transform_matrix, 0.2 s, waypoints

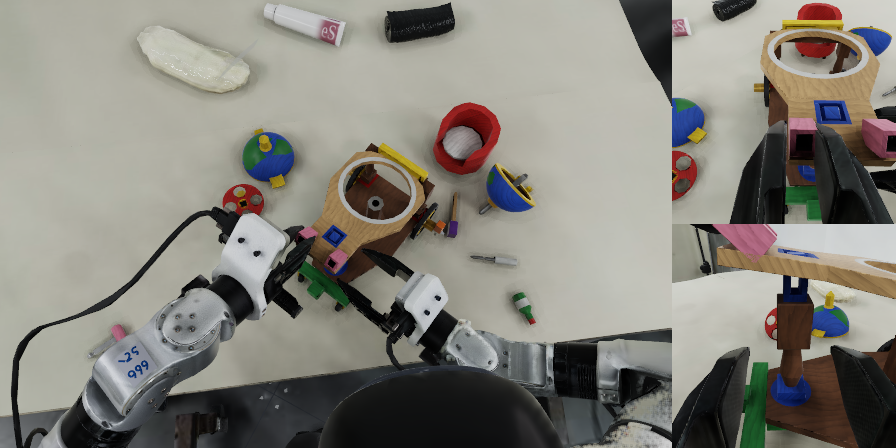R 262 2 103, 72 70 -1, 70 -72 0, 46. L 289 61 169, 64 -66 -38, -72 -70 0, 14. Camera 94 49 686, 37 -5 -93, -13 -99 0
right matrix: 0.006 0.698 0.717 0.262 0.002 -0.717 0.698 0.002 1.000 -0.003 -0.005 0.103; gripper: 0.046
left matrix: 0.267 -0.717 0.645 0.289 -0.273 -0.698 -0.662 0.061 0.924 0.000 -0.382 0.169; gripper: 0.014

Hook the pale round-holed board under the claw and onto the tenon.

right matrix: 0.006 0.698 0.716 0.262 0.001 -0.716 0.698 0.002 1.000 -0.004 -0.005 0.103; gripper: 0.045
left matrix: 0.242 -0.717 0.654 0.288 -0.248 -0.698 -0.672 0.061 0.938 0.000 -0.346 0.164; gripper: 0.000
